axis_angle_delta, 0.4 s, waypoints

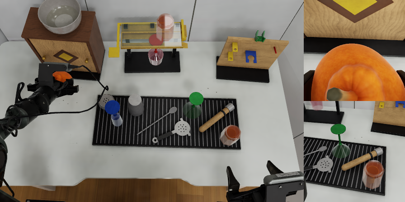R 116 -289 276, 86 11 -49, 13 -99 0, 100. L 444 286 126, 71 -3 -70, -5 -100 -1, 74. Camera -2 -38 1001, 39 0 -92, 0 -100 0

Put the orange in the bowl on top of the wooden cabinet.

left position: 0.0 -0.2 0.6; rotation: -0.71 -0.51 0.49 0.8; gripper: 6.4
